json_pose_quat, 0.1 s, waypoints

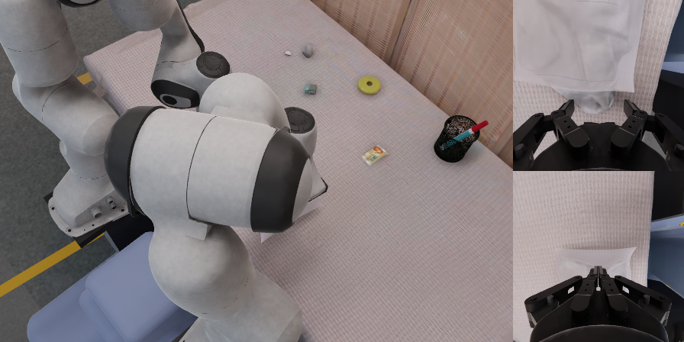R 284 -100 83, 0 2 -100, -99 17 0, 1. L 287 168 32, 1 9 -100, -100 6 0, 85. Camera -123 -450 1106, 35 38 -86, 75 -67 0
{"right": {"position": [0.284, -0.100, 0.083], "rotation": [0.005, -0.645, 0.764, 0.006], "gripper": 0.001}, "left": {"position": [0.287, 0.168, 0.032], "rotation": [0.034, -0.684, 0.728, 0.030], "gripper": 0.085}}

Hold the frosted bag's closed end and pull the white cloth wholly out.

{"right": {"position": [0.289, -0.103, 0.078], "rotation": [-0.002, -0.654, 0.757, 0.002], "gripper": 0.000}, "left": {"position": [0.295, 0.171, 0.023], "rotation": [0.029, -0.691, 0.722, 0.028]}}
